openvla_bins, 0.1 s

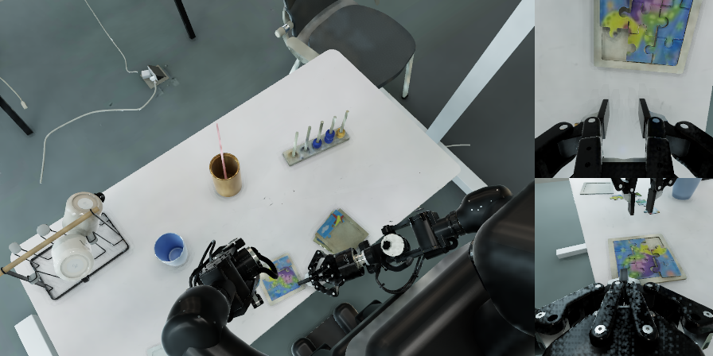R 95 280 1066, -83 43 35, -30 -88 38, 0. L -54 281 1037, 0 40 92, 52 78 -34, 35. Camera 1108, 0 -40 -92

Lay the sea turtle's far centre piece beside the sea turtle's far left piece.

128 128 128 128 128 128 0 138 123 132 128 129 129 99
